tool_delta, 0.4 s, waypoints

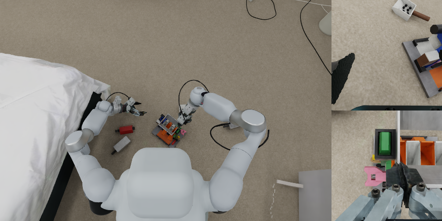R 88 1285 350, -34 86 -39, -76 -1 65, 3. L -155 1350 508, 81 54 21, 44 -35 -83, 101. Camera 1495, 0 94 34, 100 0 0

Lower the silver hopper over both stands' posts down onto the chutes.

R496500504500500500497 L500500500500500500501
